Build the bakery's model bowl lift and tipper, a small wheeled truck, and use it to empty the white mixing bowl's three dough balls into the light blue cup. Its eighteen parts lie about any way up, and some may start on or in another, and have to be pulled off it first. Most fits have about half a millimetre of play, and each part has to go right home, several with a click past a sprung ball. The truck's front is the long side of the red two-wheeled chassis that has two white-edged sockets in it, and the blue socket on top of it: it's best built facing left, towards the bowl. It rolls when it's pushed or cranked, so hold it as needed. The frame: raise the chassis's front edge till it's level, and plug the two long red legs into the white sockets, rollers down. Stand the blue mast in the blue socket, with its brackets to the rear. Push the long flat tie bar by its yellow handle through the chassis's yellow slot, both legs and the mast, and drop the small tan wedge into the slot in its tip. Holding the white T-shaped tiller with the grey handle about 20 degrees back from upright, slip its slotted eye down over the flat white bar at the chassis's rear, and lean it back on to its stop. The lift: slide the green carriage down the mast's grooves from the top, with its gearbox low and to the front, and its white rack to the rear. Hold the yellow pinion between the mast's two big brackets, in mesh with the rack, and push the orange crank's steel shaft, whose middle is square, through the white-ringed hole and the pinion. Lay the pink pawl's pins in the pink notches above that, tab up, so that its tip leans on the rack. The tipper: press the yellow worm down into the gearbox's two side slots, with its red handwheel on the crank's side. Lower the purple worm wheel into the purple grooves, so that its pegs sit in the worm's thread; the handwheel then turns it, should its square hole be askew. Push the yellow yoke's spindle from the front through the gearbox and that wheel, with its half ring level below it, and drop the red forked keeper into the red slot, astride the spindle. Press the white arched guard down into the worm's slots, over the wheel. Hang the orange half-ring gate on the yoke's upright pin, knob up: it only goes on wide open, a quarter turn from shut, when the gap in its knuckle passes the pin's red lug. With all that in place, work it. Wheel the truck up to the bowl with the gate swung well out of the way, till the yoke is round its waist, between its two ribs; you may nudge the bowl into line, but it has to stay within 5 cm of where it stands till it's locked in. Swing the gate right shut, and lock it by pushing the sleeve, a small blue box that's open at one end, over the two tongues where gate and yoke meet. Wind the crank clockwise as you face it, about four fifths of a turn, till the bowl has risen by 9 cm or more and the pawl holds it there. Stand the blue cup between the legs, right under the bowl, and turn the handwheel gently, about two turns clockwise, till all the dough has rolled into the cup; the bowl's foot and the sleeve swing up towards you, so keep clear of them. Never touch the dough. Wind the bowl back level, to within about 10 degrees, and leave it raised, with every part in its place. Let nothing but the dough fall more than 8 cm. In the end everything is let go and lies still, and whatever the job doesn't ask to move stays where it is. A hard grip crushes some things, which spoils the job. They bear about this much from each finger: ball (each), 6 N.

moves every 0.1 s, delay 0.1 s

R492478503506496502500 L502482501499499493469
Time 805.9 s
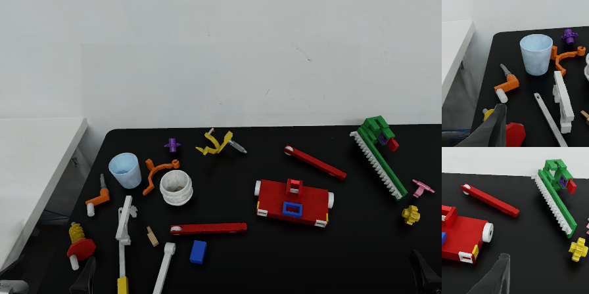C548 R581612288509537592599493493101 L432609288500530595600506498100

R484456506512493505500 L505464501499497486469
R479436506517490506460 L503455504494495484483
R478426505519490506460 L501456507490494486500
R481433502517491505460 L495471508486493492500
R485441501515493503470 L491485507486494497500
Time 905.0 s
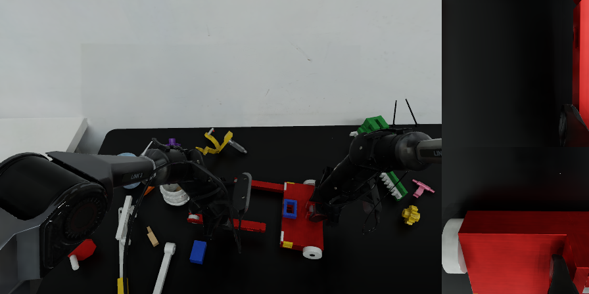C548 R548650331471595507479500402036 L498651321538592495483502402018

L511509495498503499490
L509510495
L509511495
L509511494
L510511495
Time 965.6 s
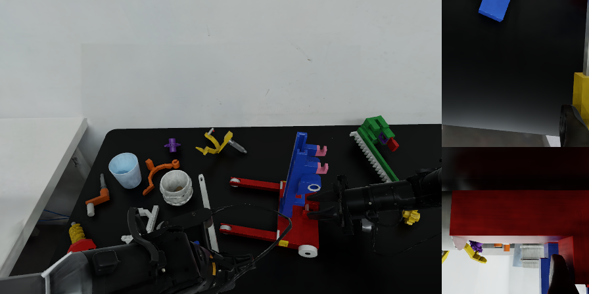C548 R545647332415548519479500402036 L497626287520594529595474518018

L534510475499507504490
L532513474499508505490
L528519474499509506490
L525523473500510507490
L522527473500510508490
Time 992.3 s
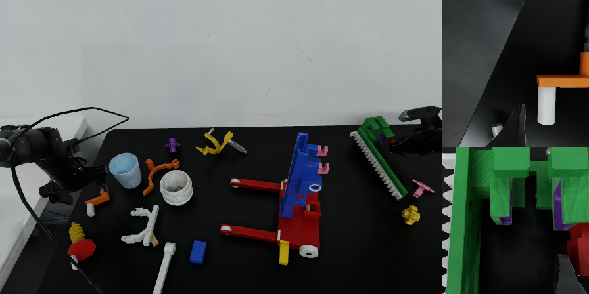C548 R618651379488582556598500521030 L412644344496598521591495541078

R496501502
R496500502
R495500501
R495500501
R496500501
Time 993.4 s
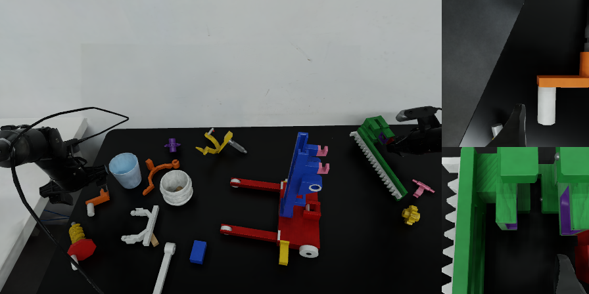C548 R617652380488582556598500521030 L412644344496598521591495541078

R500500499500500500470
R500500499500500500484
R501500499500500500492
R500500499500500500492
R500500499500500500492
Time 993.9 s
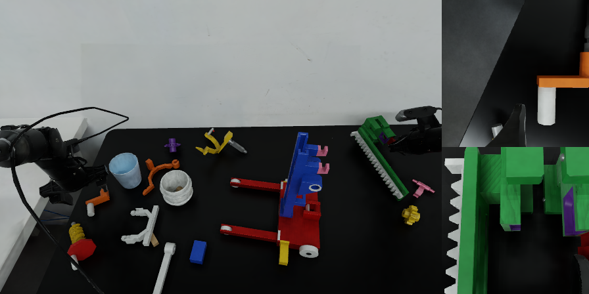C548 R617652380488582556598500520009 L412644344496598521591495541078

R500501496
R501501494
R501501492
R501501490
R501501492
R502501495
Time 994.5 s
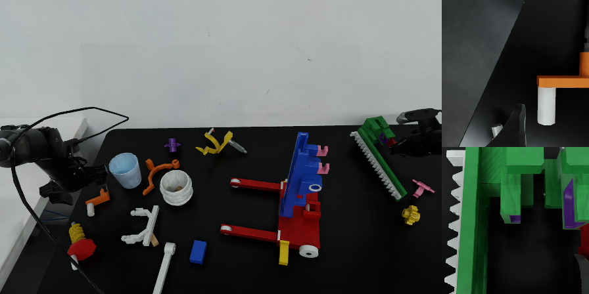C548 R617652378488582556598500520009 L412644344496598521591495541078

R501500498
R501500499
R501500499
R501500499
R501500499
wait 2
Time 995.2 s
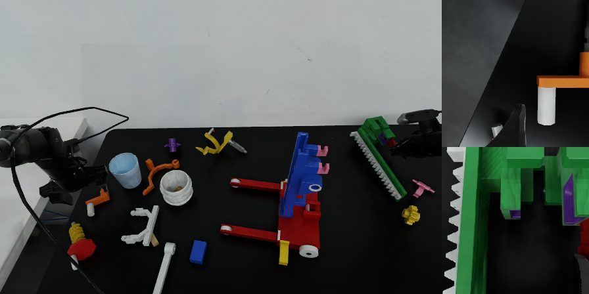C548 R617652377488582556598500520009 L412644344496598521591495541078

hold
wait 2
R502501495
R502501490
R503501486
R502501486
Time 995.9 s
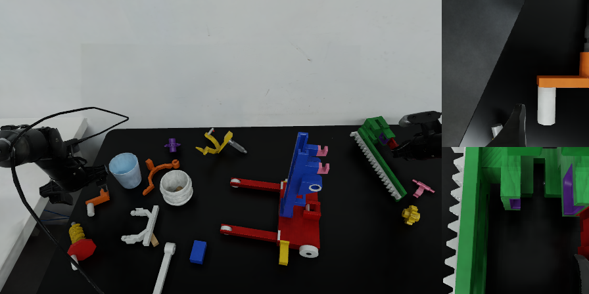C548 R617652375488582556598500521009 L412644344496598521591495541078

R502501487
R502500488
R515495485500503499491
R527491482499505499491
R529490484499505499491
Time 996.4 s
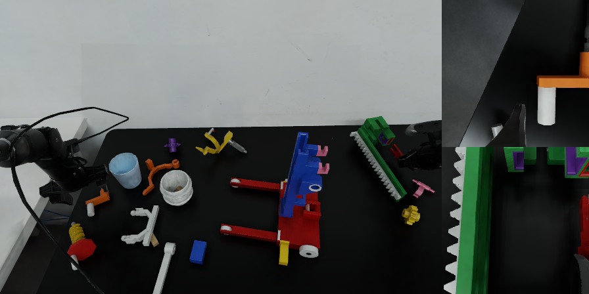C548 R619653367488583555598502520009 L412644344496598521591495541078

R531489483498506499491
R530490481497506499491
R524491483497505500491
R526493482497506500491
R529494480496506500491
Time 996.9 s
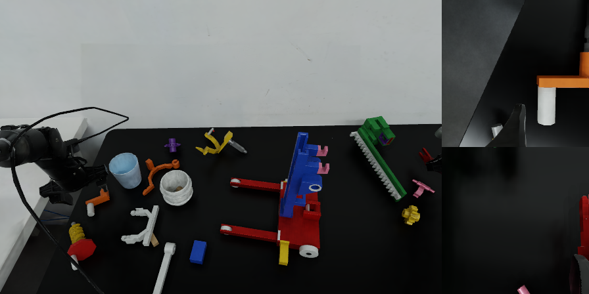C548 R633650360495585553599500511009 L412644344496598521591495541078

R525495482496506500491
R526498482496506500491
R525499485497506500491
R524499487498505500491
R519499491499504499491
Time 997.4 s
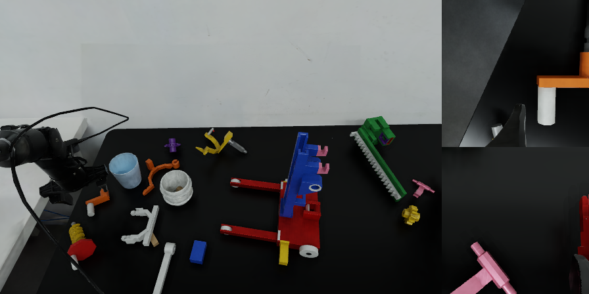C548 R644650351499588548600500502009 L412644344496598521591495541078

R510505496
R503510501
R500513503
R500514503
R500513503
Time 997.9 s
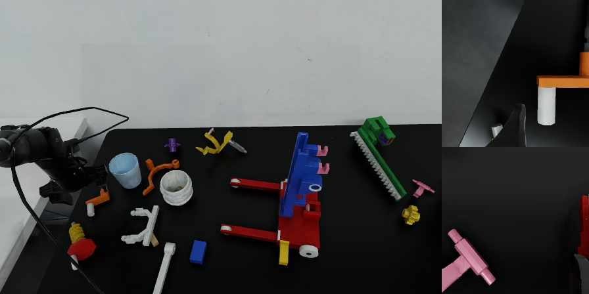C548 R647652349500588547600501500009 L412644344496598521591495541078

R500512503
R500512503
R500512503
R500510502
R499507502
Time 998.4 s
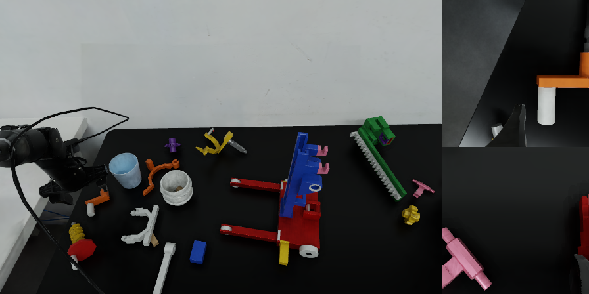C548 R647656349500588548600500500009 L412644344496598521591495541078

R499505502
R500504502
R500504503
R500504503
R499503503
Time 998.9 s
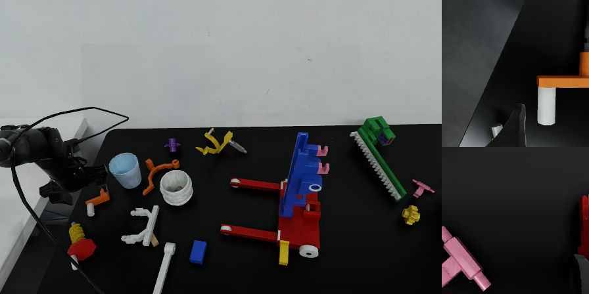C548 R647657349500588547600500499009 L412644344496598521591495541078

R499500503
R500500502
hold
hold
R500500501500500500520
R500500501500500500520
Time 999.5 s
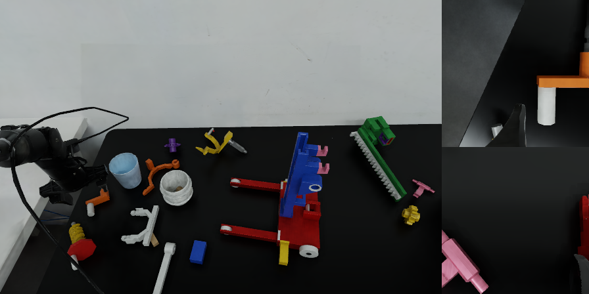C548 R648657349500588548600500499011 L412644344496598521591495541078

R500500501500500500514
hold
R501498500
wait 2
R500490494
R500480488
R498472483
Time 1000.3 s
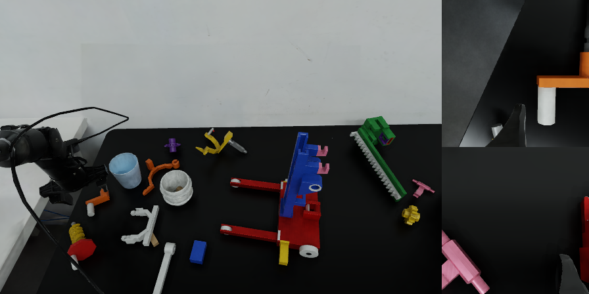C548 R647657349501588548600500499028 L412644344496598521591495541078

R499469479
R488469496500497501515
R476468514501494502515
R470476527501493502508
R467481535502493501500
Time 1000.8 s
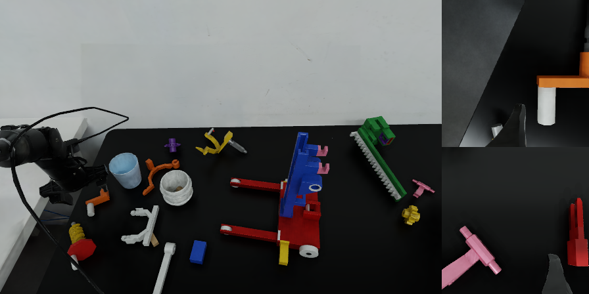C548 R645645349501587549600499501042 L412644344496598521591495541078

R472487532502494501500
R473492531502494501500
R471497530501494501500
R473499527501495502500
R470500527501495502500
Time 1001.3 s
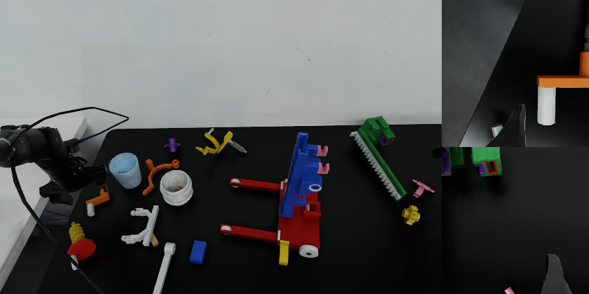C548 R634639363497585553600498509042 L412644344496598521591495541078

R470499527501495502500
R471499525500495501500
R479500516500496501500
R482500511499496501500
R484500509499497501500
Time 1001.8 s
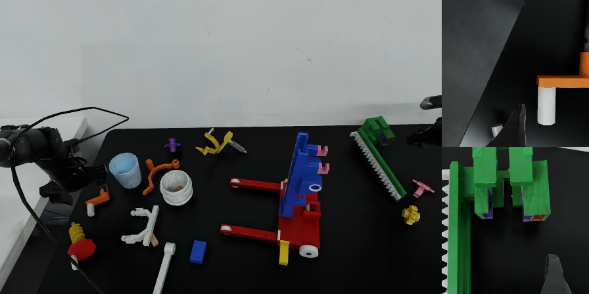C548 R623638374493583555599499515042 L412644344496598521591495541078

R485500509499497501500
R486500507
R487501506499498501500
R489502504499498501500
R491502504
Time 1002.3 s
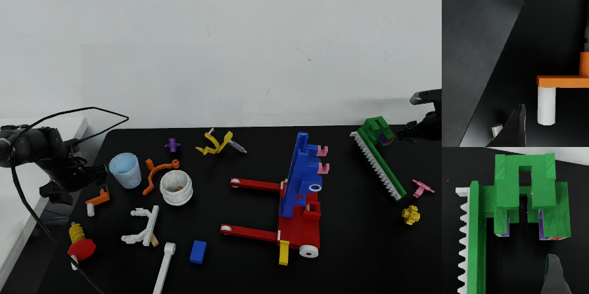C548 R619637378491583555599499517042 L412644344496598521591495541078

R492501503499498501500
R491501503
R492501502
R494502501
R497503499
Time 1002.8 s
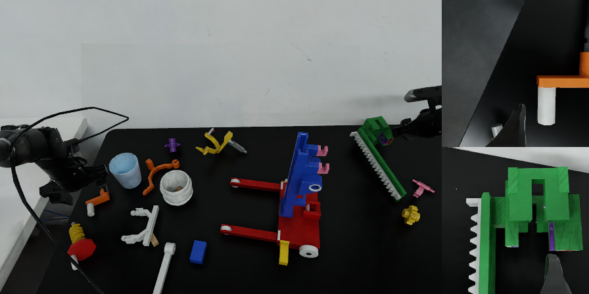C548 R616637380490582556598500518042 L412644344496598521591495541078

R498503498
R498502498
R498502498
R499502498
R499501499
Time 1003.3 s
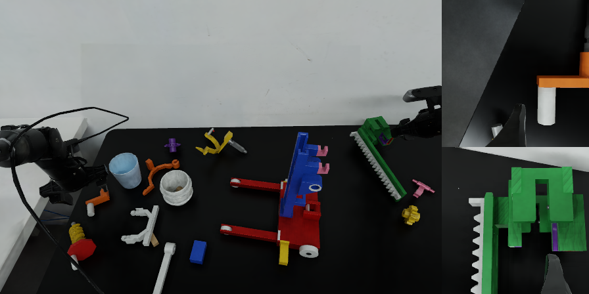C548 R616637380489583555598500519042 L412644344496598521591495541078

hold
hold
hold
R499509506
R498516512
R498520514
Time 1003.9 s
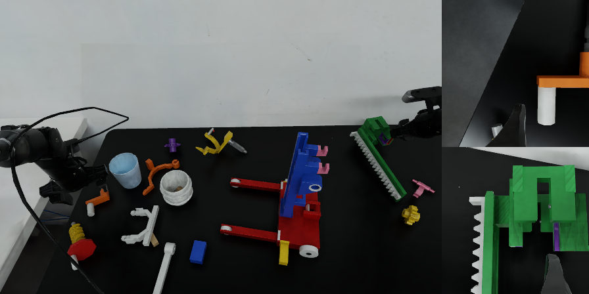C548 R615639381489583554598501519042 L412644344496598521591495541078

R498517512501500500500
R500513510
R501508510
R501505511503501499500
R501504510
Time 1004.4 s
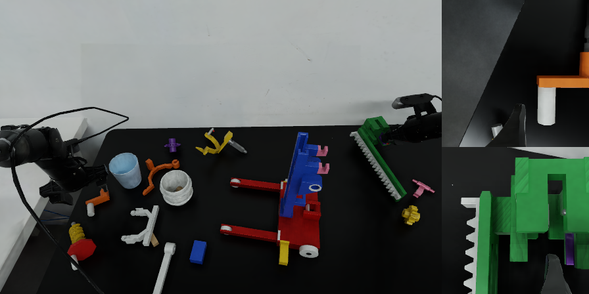C548 R614646384488584553598501520042 L412644344496598521591495541078

R501504509
R501502507
R501502507
R501503508
R502501507
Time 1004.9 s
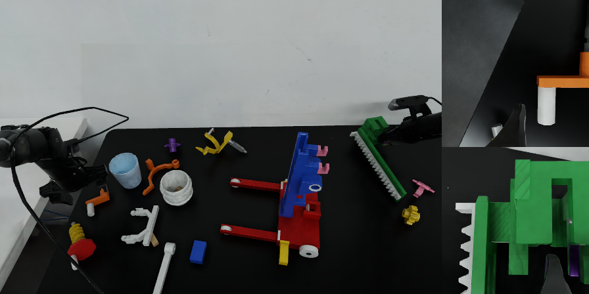C548 R614649386488584554598501520042 L412644344496598521591495541078

R502500506
R502498504
R502497503
R502497503
R502497503
R501497503
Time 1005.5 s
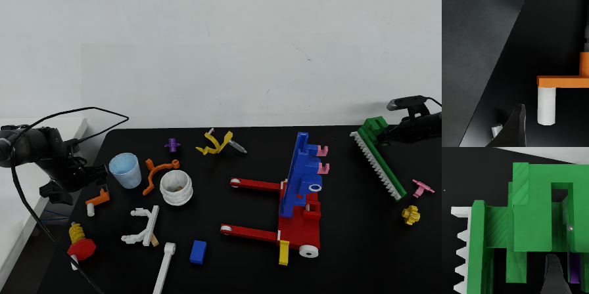C548 R614649387488583554598500520042 L412644344496598521591495541078

R501498502
hold
hold
hold
hold
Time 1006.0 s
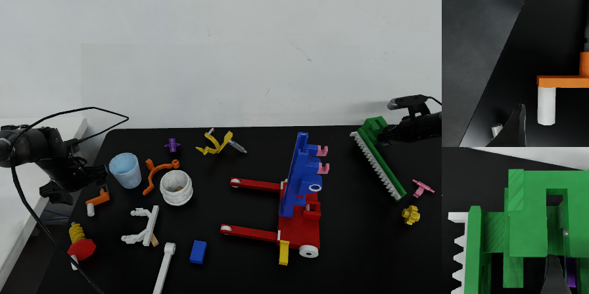C548 R614649388489583555598500519042 L412644344496598521591495541078

R500500500500500500460
R500499500500500500460
R500500500500500500472
R500500500500500500478
R500500500500500500478
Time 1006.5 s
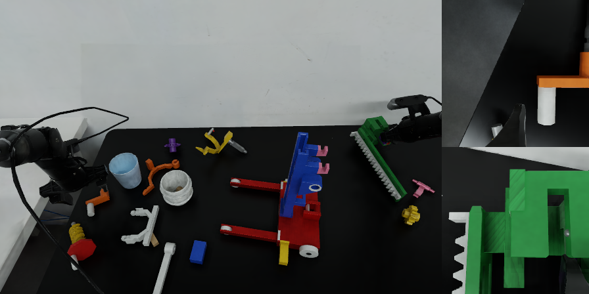C548 R614649388489583555598500519023 L412644344496598521591495541078

R500500500500500500478
R500491500
R500482500
R500474499
R499466500
R500469501
R501477502
R501486501
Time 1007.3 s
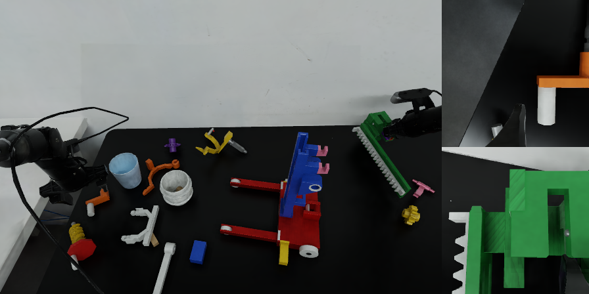C548 R614643387489583554598501519023 L412644344496598521591495541078

R500490501
R500490501
R500490501
R500491501
R501492501
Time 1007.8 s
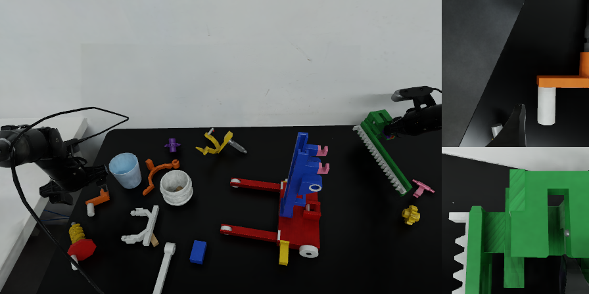C548 R614642387489583554598501519023 L412644344496598521591495541078

R501495501
hold
hold
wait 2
R486484501501494495490
R472466502502487491490
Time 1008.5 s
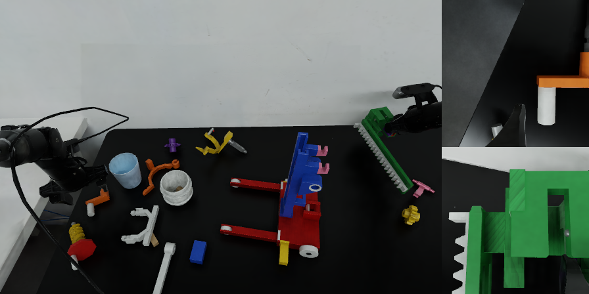C548 R614640388489583555598500520023 L412644344496598521591495541078

R460454500503482488490
R453452499503480486490
R454457495502480485490
R457463491501480485490
R459467488501480485490
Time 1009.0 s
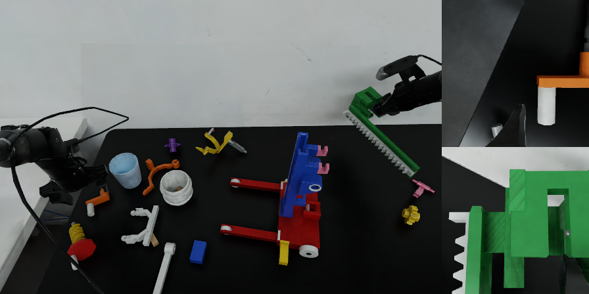C548 R599620388490582557589482541023 L412644344496598521591495541078

R460467487501480484490
R461468485501481484490
R461469484501481483490
R462470482501481483490
R464472481502481483490
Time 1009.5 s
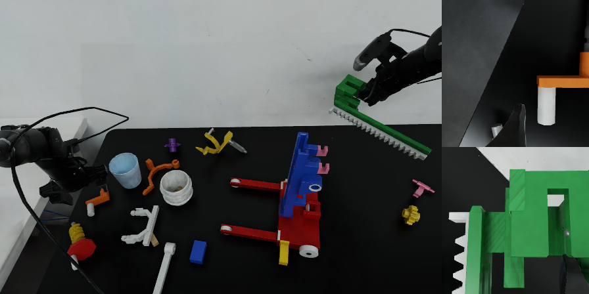C548 R582605383492582557570464562023 L412644344496598521591495541078

R466473480502481483490
R467474479502482482490
R469475478502482482490
R470476477502482481490
R472478477502482481490
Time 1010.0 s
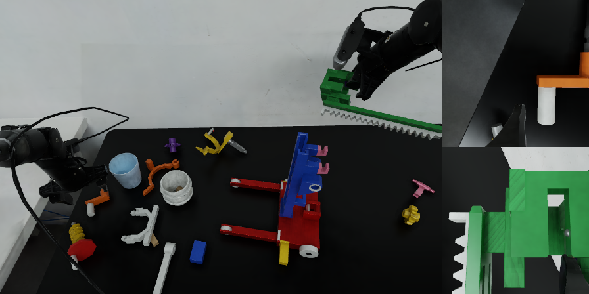C548 R568591375495581558542449575023 L412644344496598521591495541078

R473479476502482481490
R475480476502483481490
R476481475502483480490
R477482475503483480490
R479482475503483479490
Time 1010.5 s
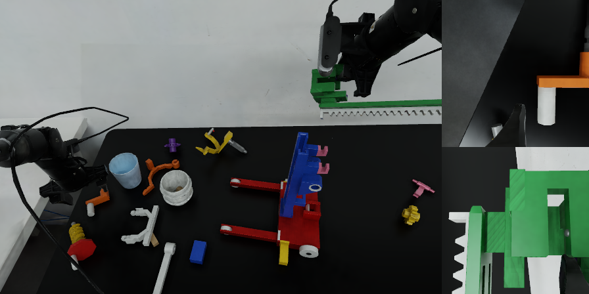C548 R557579365500579561510439579023 L412644344496598521591495541078

R481483476503484479490
R482484476503484479490
R483486476503485478490
R484487477503485478490
R485488478504485478490
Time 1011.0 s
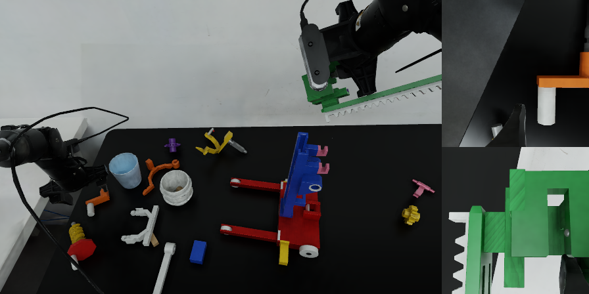C548 R548570355506575566477437574023 L412644344496598521591495541078

R486489479504485477490
R486491480504485477490
R487492481504485476490
R487494482504486476490
R487495483504486476490
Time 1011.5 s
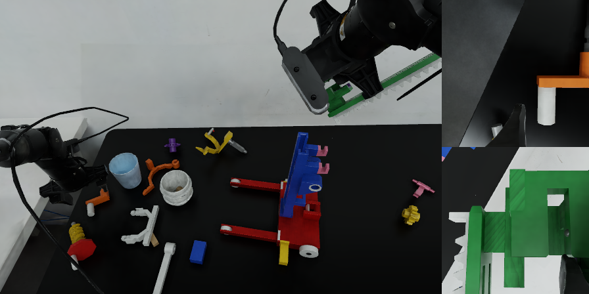C548 R541563346511568572447443562023 L412644344496598521591495541078

R486498485504486476490
R485499487504486475490
R483503489504487475490
R482506490504487475490
R480511492504487475490
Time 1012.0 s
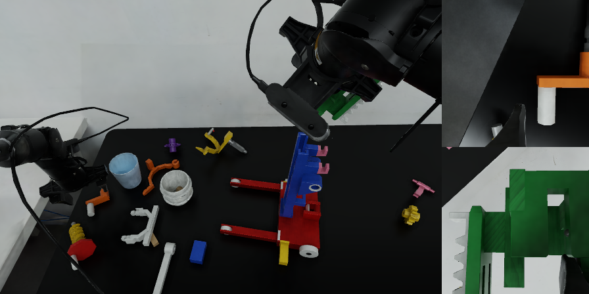C548 R534561339515560579423458547023 L412644344496598521591495541078

R478515493504487474490
R475522495503487473490
R472529497503487473490
R473535499502489475490
R476534501501490478490
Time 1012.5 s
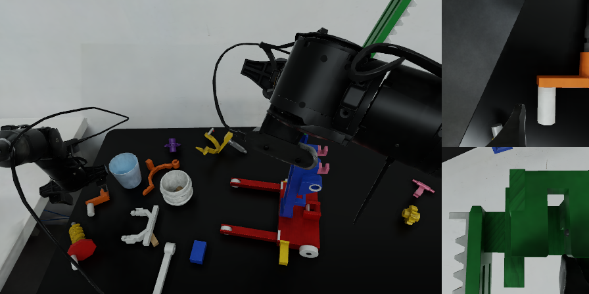C548 R524565335517552584407480531023 L412644344496598521591495541078

R480530502501491482490
R483525502501492485490
R488519503501494488490
R492518503500496491490
R495517504500497493490
